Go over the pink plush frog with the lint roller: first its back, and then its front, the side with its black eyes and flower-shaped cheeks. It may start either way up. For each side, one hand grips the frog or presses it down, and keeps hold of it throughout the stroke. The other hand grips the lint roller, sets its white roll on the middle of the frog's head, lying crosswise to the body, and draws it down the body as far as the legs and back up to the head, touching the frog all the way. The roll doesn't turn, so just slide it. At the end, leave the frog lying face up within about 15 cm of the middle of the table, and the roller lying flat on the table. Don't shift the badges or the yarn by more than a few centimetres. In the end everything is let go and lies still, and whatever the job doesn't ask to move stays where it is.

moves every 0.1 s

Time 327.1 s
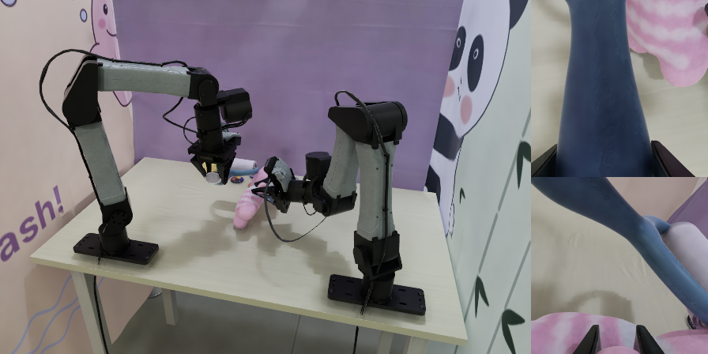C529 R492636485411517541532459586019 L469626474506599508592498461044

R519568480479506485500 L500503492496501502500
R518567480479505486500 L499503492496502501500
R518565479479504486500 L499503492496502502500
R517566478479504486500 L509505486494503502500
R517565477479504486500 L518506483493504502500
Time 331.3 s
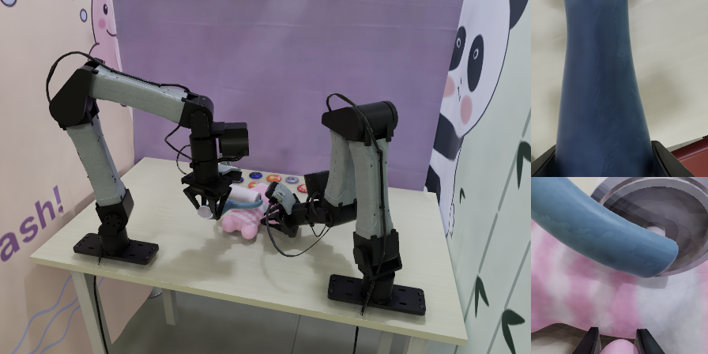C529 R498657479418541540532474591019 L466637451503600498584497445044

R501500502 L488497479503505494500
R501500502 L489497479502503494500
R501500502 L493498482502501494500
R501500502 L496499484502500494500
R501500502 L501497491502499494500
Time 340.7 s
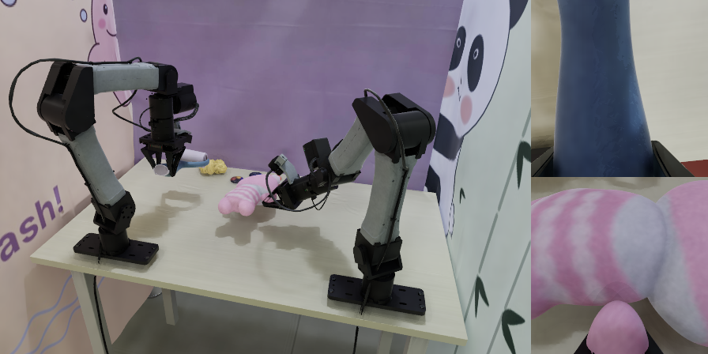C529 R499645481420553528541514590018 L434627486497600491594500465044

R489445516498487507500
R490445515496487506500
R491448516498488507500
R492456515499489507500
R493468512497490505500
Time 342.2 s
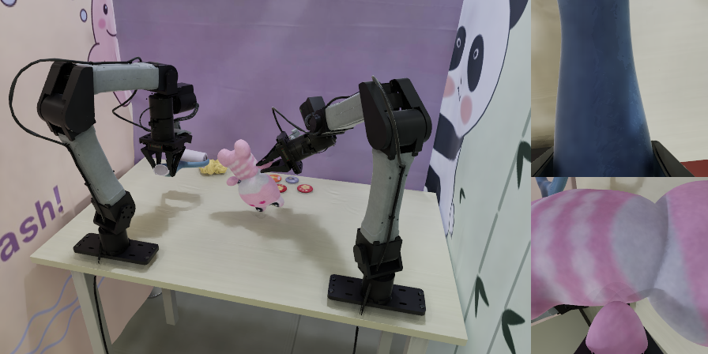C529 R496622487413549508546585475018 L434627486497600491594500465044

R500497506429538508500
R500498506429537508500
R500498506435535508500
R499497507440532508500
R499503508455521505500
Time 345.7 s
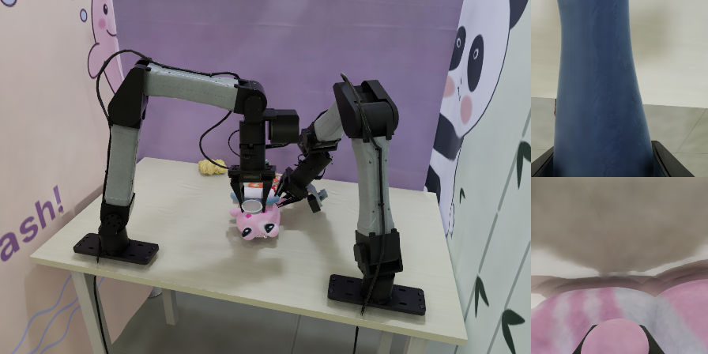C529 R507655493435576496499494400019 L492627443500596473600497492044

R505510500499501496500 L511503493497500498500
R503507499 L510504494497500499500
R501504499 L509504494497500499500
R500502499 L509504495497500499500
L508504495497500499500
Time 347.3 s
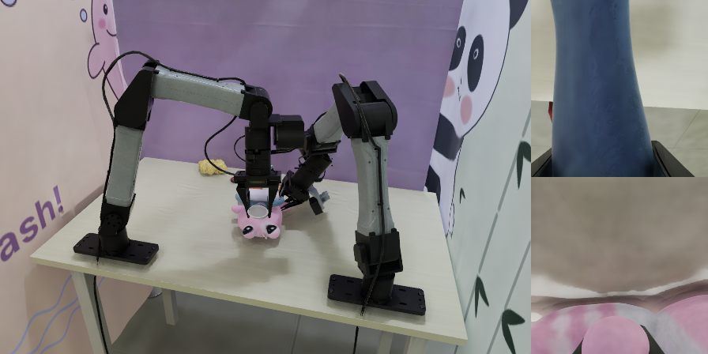C529 R508658493439579497498494400019 L495630442501595470600496492044

R499498500 L501497499
R499498500
R499498500
R498498500
R499498500
hold
R499498500
hold
L493499510500499500500
L486498519500497501500
L483500526
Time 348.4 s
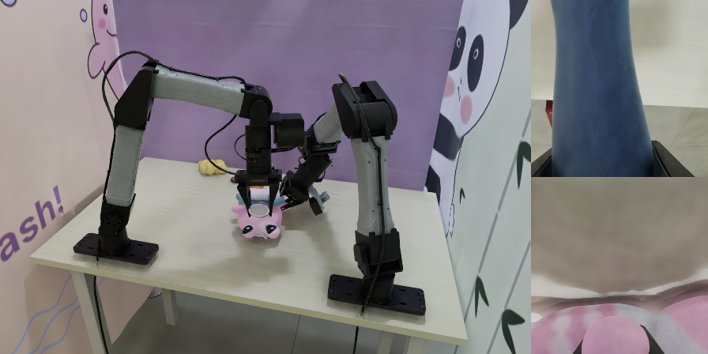C529 R508658493439579496498494400019 L496630444503595469600495493044

L480502531
L482506529499499500500
L485508525
L486511521497501500500
L487515517496502501500
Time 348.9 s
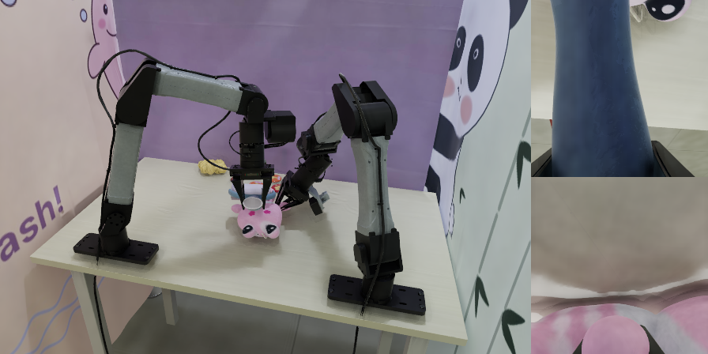C529 R508658493439579496498494400019 L492633454502595468600497497044

L491511517496502501500
L493506518496502501500
L494503523496501501500
L495500529496501500500
L495503532497501500500
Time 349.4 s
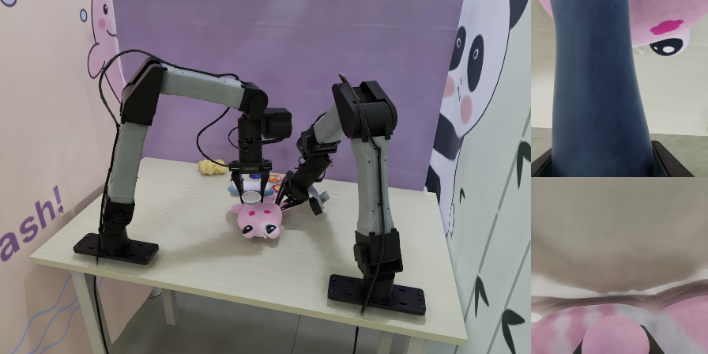C529 R508658493439579496498494400019 L491633462503593465600496498044

L495505532497502500500
L494506530497502501500
L494505530497502501500
L495505524497502500500
L495505518497502500500
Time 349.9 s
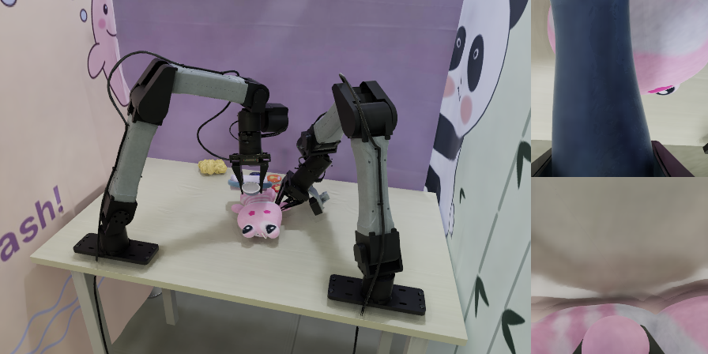C529 R508658493439579496498494400019 L490634475503593462600496498044

L496503499497504499500
L498500482498505498500
L498498473497504498500
L496496465496503499500
L496495461496502499500
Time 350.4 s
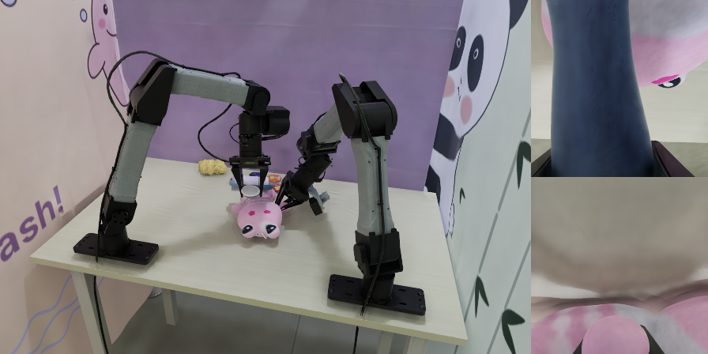C529 R508658493439579496498493400019 L490634470501593463600496494044

L497495460495501499500
L495498461494499500500
L494500464494498501500
L494497470495497501500
L495494473495497501500
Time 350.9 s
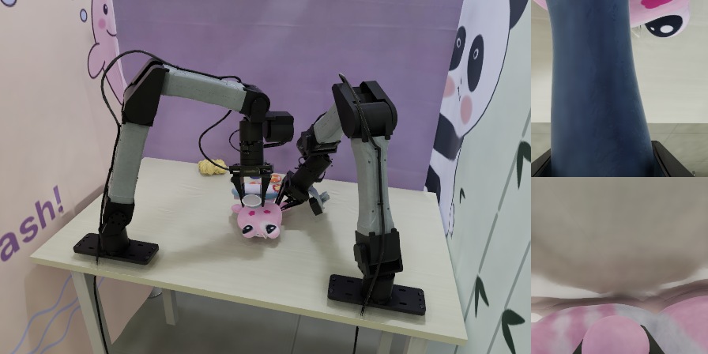C529 R508658493439579496498493400019 L492634457502592461600495492044

L496489476496497501500
L498486478497498500500
L503486476498498498500
L507487473498499497500
L506492469497499498500
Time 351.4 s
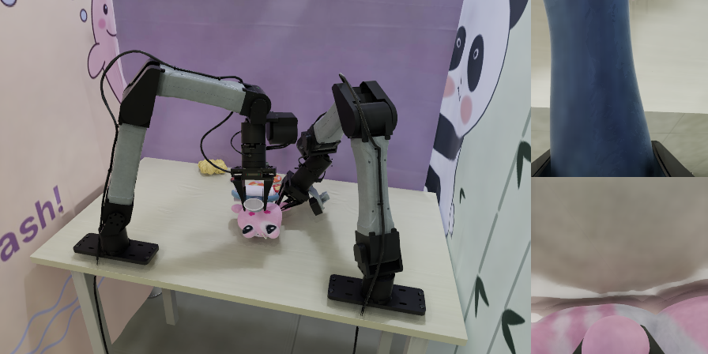C529 R508658493439579496498493400019 L493632450501592462600496493044

L504497471496499499500
L501499475495498501500
L498500480495499501500
L496502482495499502500
L496504484495499503500
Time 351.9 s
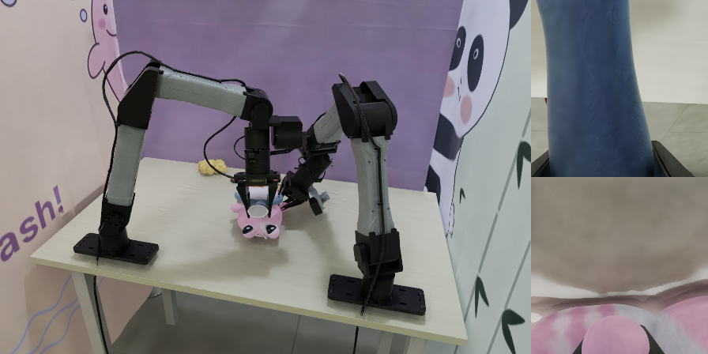C529 R508658493439579496498493400019 L495632444502592462600495493044

L494506486495499503500
L495501489495499502500
L495496491496499502500
L495496493496499502500
L496497493496500501500
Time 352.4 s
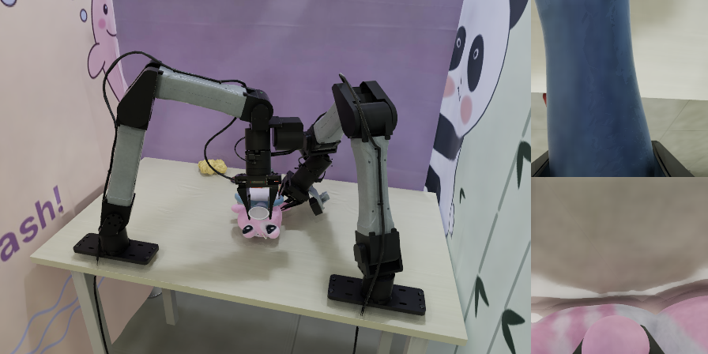C529 R508658493439579496498493400019 L496632442502592461600495494044

L496497494496500501500
L496497494496500501500
L496497494497500501500
L496497494497500501500
L497497495497500501500
L497498496
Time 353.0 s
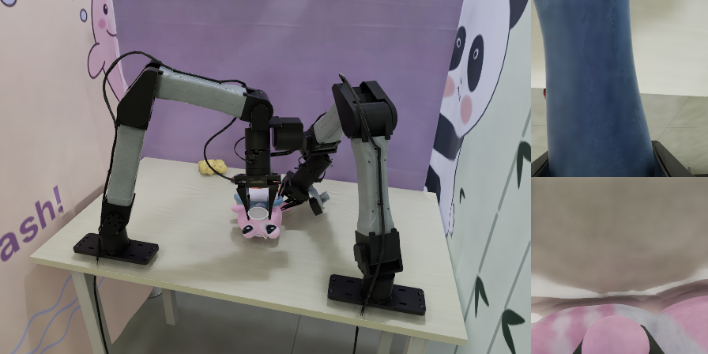C529 R508658493439579496498493400019 L495631441502591459600495494044

L498498497
L499499499
hold
hold
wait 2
L499496502
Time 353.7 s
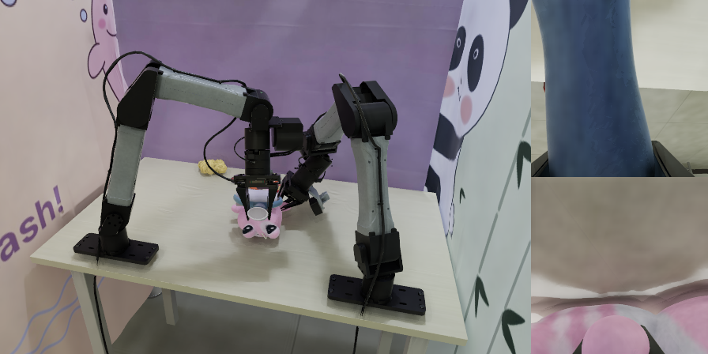C529 R508658493439579496498493400019 L495631440501590457600496494044

L499491502
L491487508502501499500
L486484516503502498500
L478490525505505496500
L474498532506506495500
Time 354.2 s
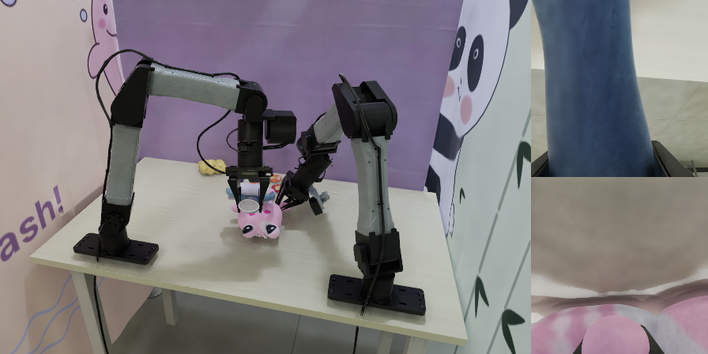C529 R508658493439579496498494400019 L490627441499590457600498493044

L467507536508508497500
L476509528508507499500
R500500501500500500523 L475513529508508499500
R500500501500500500523 L471516531508509499500
R499500500500499500514 L465519536509509499500
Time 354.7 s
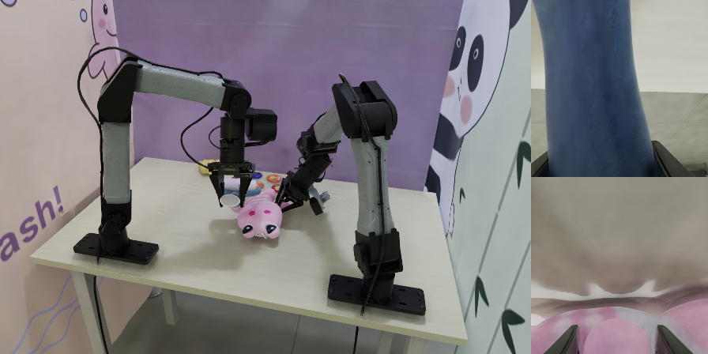C529 R509658493439579496498494400040 L478629451498591459599497487044

L474515530509508498500
L475516530509509498500
L472518532509510498500
L467521536509510499500
R499499501 L474517531509509499500
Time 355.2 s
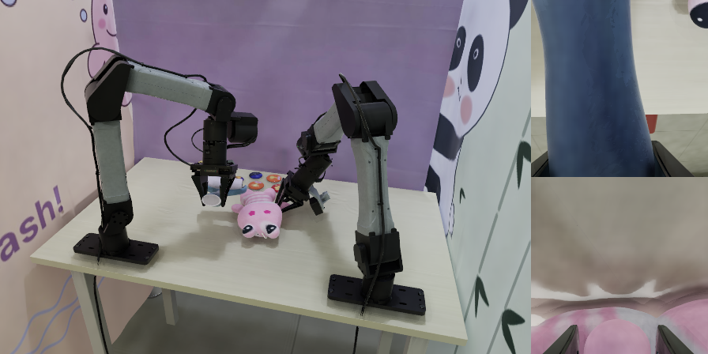C529 R509658493439579496498494400041 L467634460496593463598497482044

R500497502 L473517531509510499500
R501495502 L470518532509511499500
R501493502 L464520536510511500500
R500494502 L472517529509510500500
R504488503 L471518529509511501500
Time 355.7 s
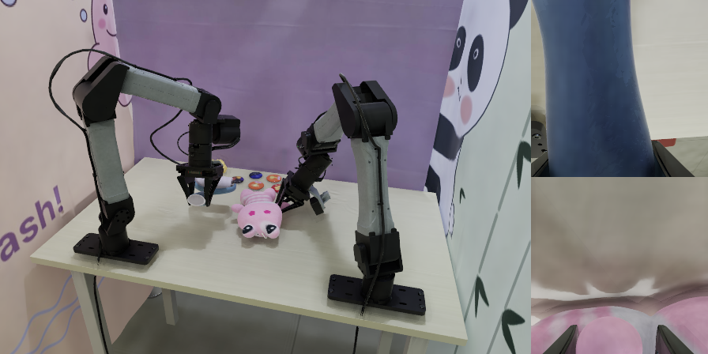C529 R509658492440580494498492400041 L457640468496594467597496475044

R508481504502500502500 L469520531509511501500
R511475507504500502500 L463522535509511502500
R508477509505500502500 L469517528508510502500
R508470508505499502500 L470519526508511502500
R509464506504499502500 L469523528508511502500
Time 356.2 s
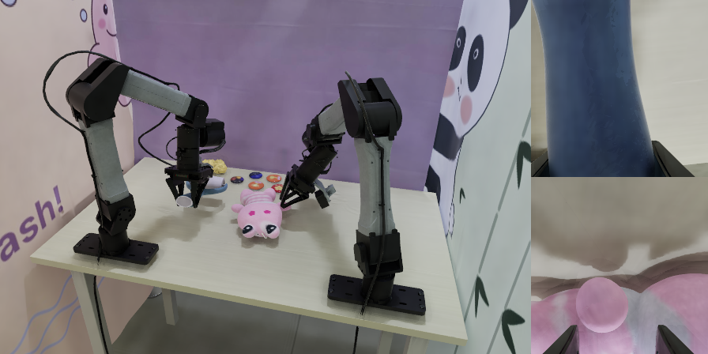C529 R513651492441580493498489401041 L447646477495596472595496469044

R511458508505500503500 L464526530507511503500
R508456510506500503500 L469525524506510504500
R504460507505499503500 L476523517505510504500
R502465506505499502500 L481521511504508505500
R501470506505500502500 L482519509503506505500
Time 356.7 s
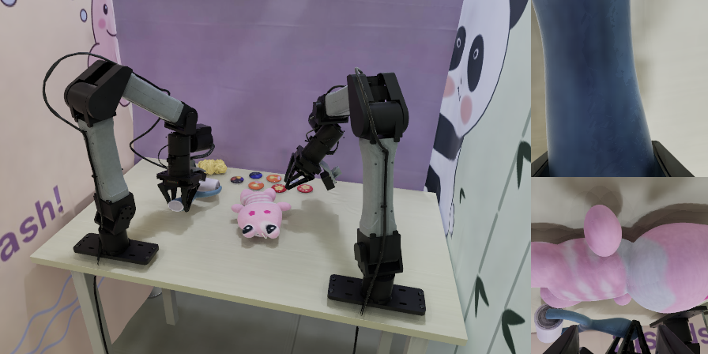C529 R515637493440580494499491400041 L441653484495597478593496463044

R502474505504500502500 L484516509502505505500
R502482505503500502500 L485513508502504505500
R502484505503500502500 L488513507503503505500
R501484504503500502500 L489514505503503504500
R501484504503500502500 L489514505503502504500
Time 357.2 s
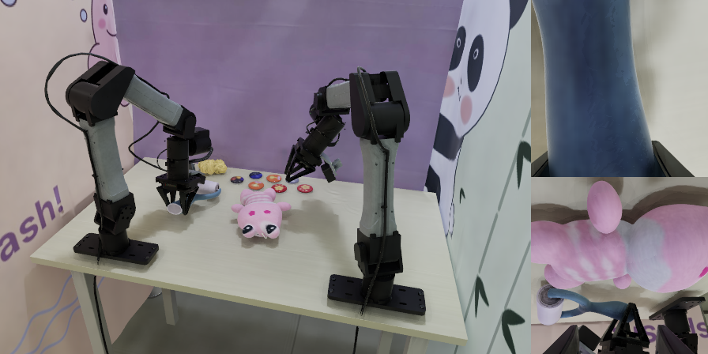C529 R515632493440580494499491400041 L440656485495598479592496461044

R501484504503500502500 L489514504503502505500
R501483503503500501500 L489514505503502504500
R501486503504500501500 L489514504503502504500
R501489504504500502500 L489513504504502504500
R502492503503500501500 L489511504503502505500
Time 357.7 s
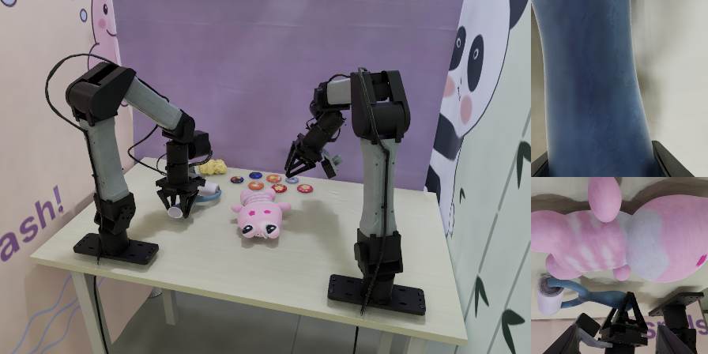C529 R515630493440579494499491400041 L440659485496598481592496461044

R502493503503500501500 L488508503502502505500
R501493503503501501500 L488507503502502505500
R501493503503501501500 L488507503502502505500
R502493502 L488507503502502505500
R501496502 L489506503502501505500
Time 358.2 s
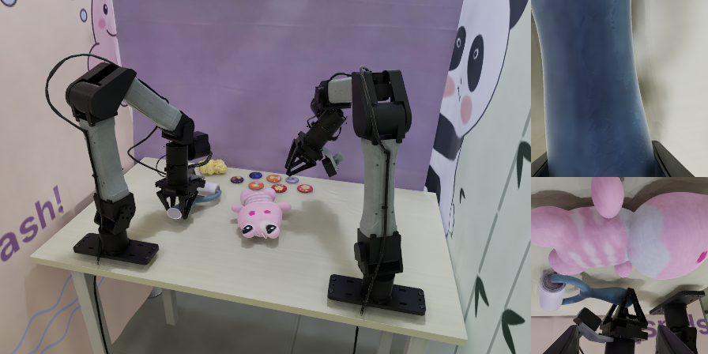C529 R515628493439579495499493400041 L439660485496598482591497459044

R500498501 L491505502501500504500
L494503501501500503500
L497502500
hold
hold
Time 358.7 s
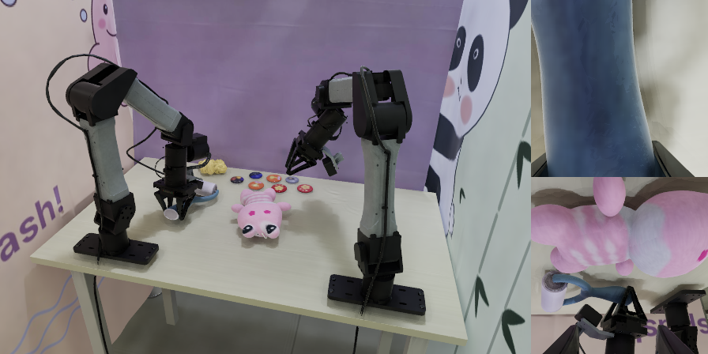C529 R516628494439579496498494400041 L437661486492598484591501458044

hold
L501500499499499500528
L501500499499499500528
L502500500500499499515
L503499501
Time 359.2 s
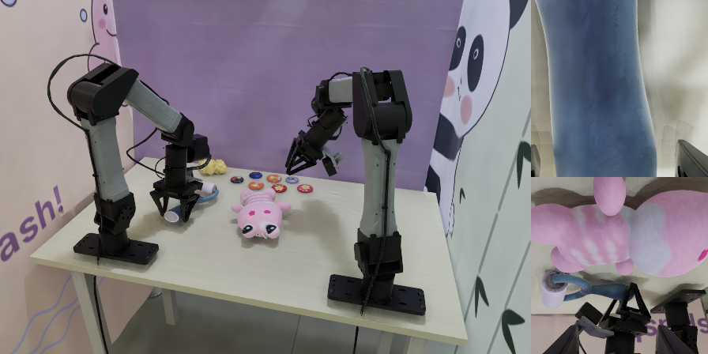C529 R516628494439579496498494400041 L437661486491598483591502459071

L502499500
L502498500
L502498500
L502499501
L502496501
L502493501
L503483504
L503472505
L507457510503500498500
L509448512504501497500
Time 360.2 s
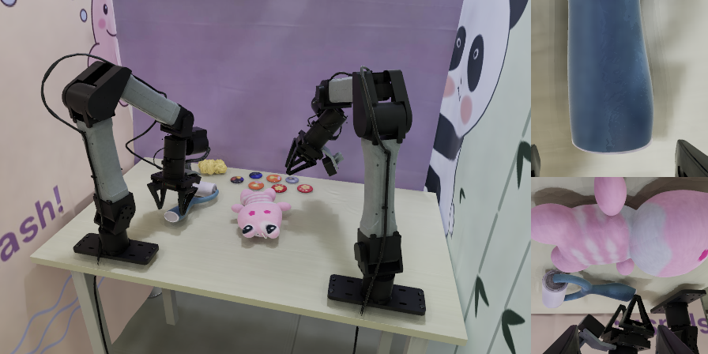C529 R516628494439579496498494400041 L436652485489597481591502459071

L509446512504501496500
L508448510504501496500
L506460508504501497500
L506470507504500497500
L504481506503501498500
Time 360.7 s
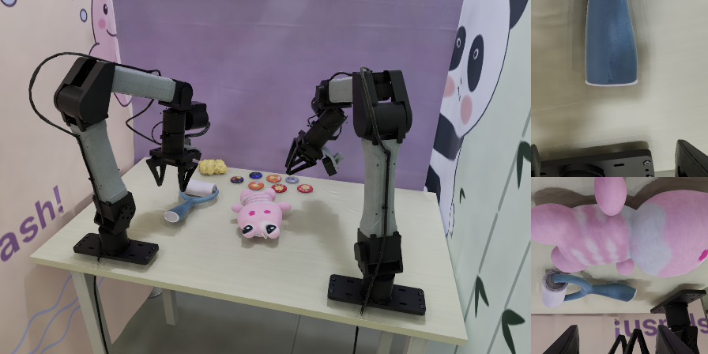C529 R516628494439579496498494400041 L437637486490598482591502459071

L504488505502501498500
L503491504
L503492504
L503492504
L503492504
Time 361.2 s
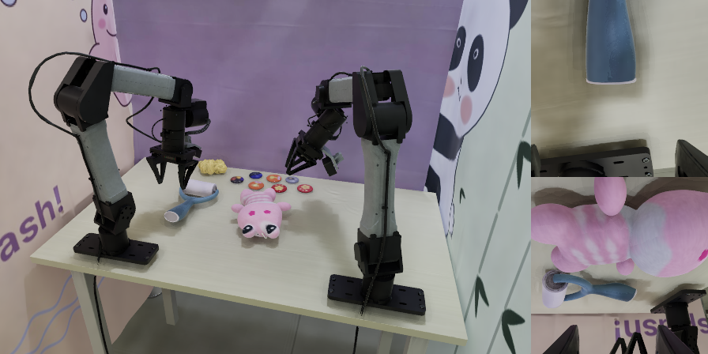C529 R516628494439579496498494400041 L437636487491598483591502459071

L502494503
L501497501
L501498501
hold
hold
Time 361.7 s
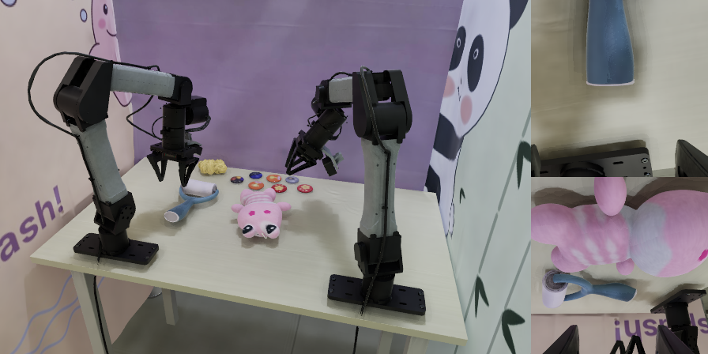C529 R516628494439579496498494400041 L438634488491598484591501459071

hold
hold
hold
hold
hold
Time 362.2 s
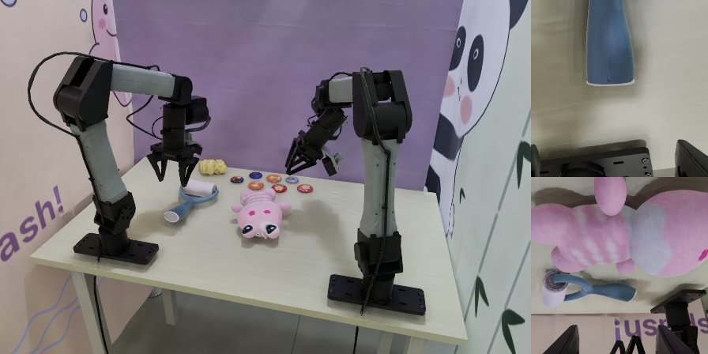C529 R516628494439579496498494400041 L438634488491598484591501459071

hold
hold
hold
hold
hold
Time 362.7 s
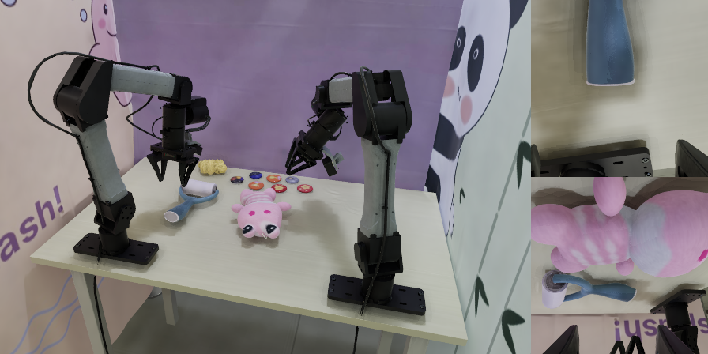C529 R516628494439579496498494400041 L438634488491598484591501459071

hold
hold
hold
hold
hold
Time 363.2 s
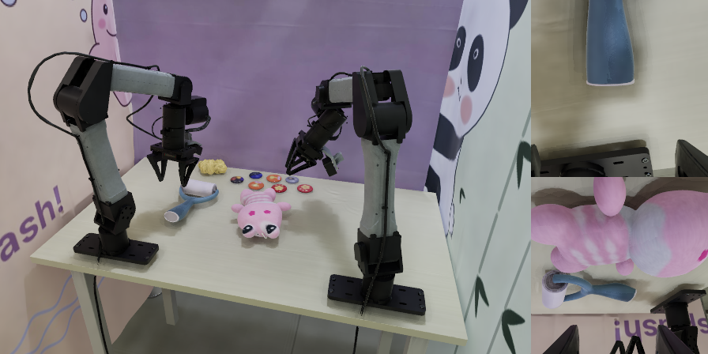C529 R516628494439579496498494400041 L438634488491598484591501459071

done
